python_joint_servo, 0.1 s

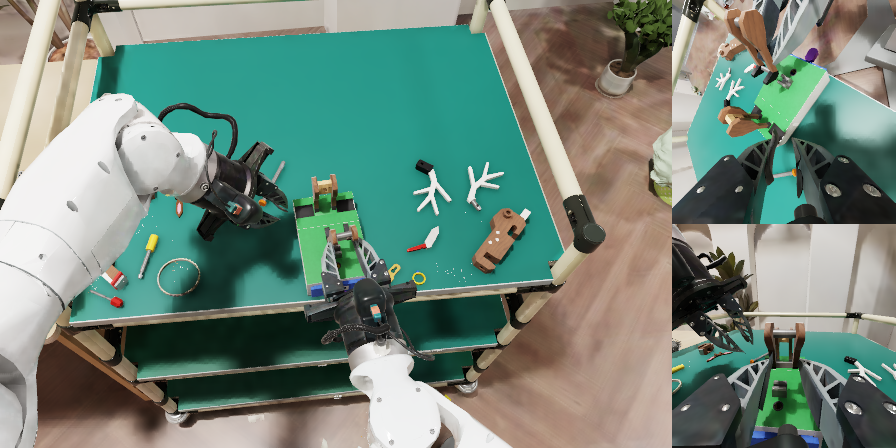R joints -80 -69 43 -93 24 -3 -35, 531 -37 103, 98 17 -8, 17 -99 -1, 34. L joints 17 -71 -10 -39 4 -37 -56, 597 55 94, 14 -53 -83, -58 64 -50, 19. Camera 179 6 746, 51 -5 -86, -9 -100 1
right.servo_j([-1.404, -1.199, 0.753, -1.628, 0.418, -0.044, -0.613])
right.gripper.move(0.034)
left.servo_j([0.291, -1.234, -0.181, -0.681, 0.065, -0.649, -0.983])
left.gripper.move(0.019)

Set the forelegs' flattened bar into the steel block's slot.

right.servo_j([-1.407, -1.262, 0.732, -1.558, 0.363, -0.090, -0.675])
right.gripper.move(0.000)
left.servo_j([0.298, -1.253, -0.198, -0.623, 0.019, -0.646, -1.015])
left.gripper.move(0.020)
